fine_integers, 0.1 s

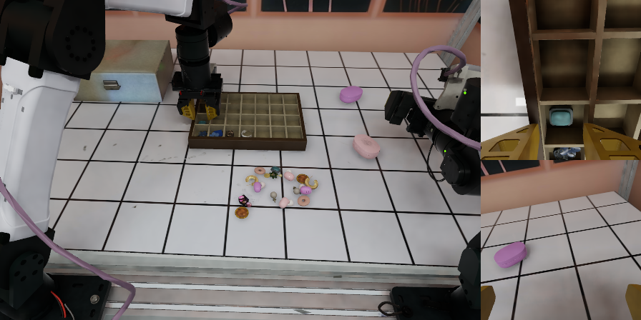R 362 -337 101, 97 -11 -22, -13 -98 -11, 93. L 392 111 41, -1 0 -100, 0 -100 0, 26. Camera -151 4 468, 69 3 -72, 3 -100 -1
36168,-33720,10060,-24418,2742,-19544,9300,39226,11134,4115,-31407,22,107,2601

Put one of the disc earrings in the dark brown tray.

36168,-33717,10064,-24401,2745,-19556,9300,39149,10753,7116,-31477,336,-117,2705
